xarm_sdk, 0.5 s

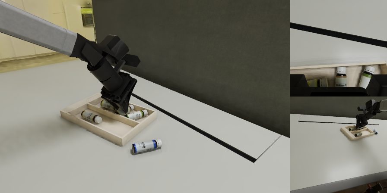R 612 15 29, 59 13 -80, 21 -98 -1, 39. Camera 308 -485 349, 57 70 -43, 77 -64 -1
arm.set_servo_cartesian([612.0, 14.7, 28.6, -179.1, -37.0, 11.4])
arm.set_gripper_position(443)

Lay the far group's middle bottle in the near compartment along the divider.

arm.set_servo_cartesian([617.6, 14.6, 22.7, -179.7, -38.0, 10.3])
arm.set_gripper_position(440)
